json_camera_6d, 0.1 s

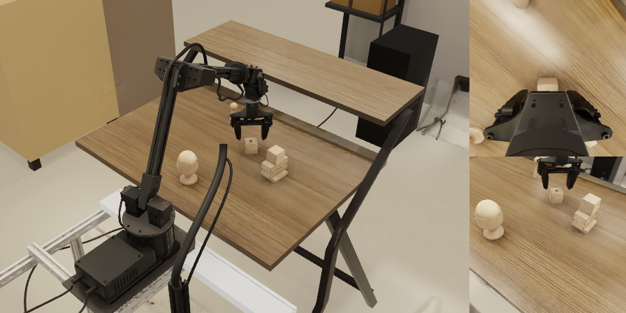R 40 -55 1314, 0 80 60, 100 -2 3, 50. Camera 792, 0 -80 -60
{"arm": {"position": [0.040, -0.055, 1.314], "rotation": [-0.035, -0.605, 0.796, 0.999, -0.018, 0.031], "gripper": 0.050}}

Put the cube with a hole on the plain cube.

{"arm": {"position": [0.039, -0.035, 1.327], "rotation": [-0.033, -0.610, 0.792, 0.999, -0.018, 0.027], "gripper": 0.050}}
